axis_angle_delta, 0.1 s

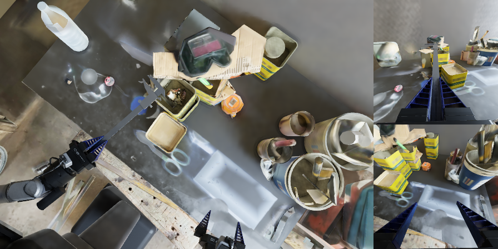R 441 -319 228, 79 22 -57, 27 -96 0, 103. L 396 192 191, 97 -25 1, -25 -97 1, 20. Camera 560 -61 1133, 7 5 -100, 60 -80 1

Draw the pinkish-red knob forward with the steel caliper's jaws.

left position: 1.8 -5.2 1.1; rotation: 0.04 0.03 -1.00 9.0; gripper: 0.0
